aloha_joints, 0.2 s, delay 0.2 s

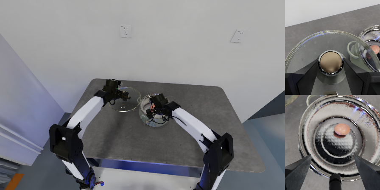R joints 37 105 92 -43 10 5, 407 -45 171, 53 17 -83, 44 -89 9, 81. L joints -12 97 87 -28 6 5, 484 184 234, 71 -25 -65, -33 -94 0, 45. Camera -60 17 828, 68 5 -73, 9 -100 2
[-0.213, 1.701, 1.517, -0.488, 0.104, 0.093, 0.51, 0.647, 1.828, 1.613, -0.742, 0.178, 0.090, 0.92]

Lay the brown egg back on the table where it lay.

[-0.113, 1.665, 1.472, -0.487, 0.135, 0.118, 0.00, 0.562, 1.981, 1.725, -0.691, 0.125, 0.015, 0.92]
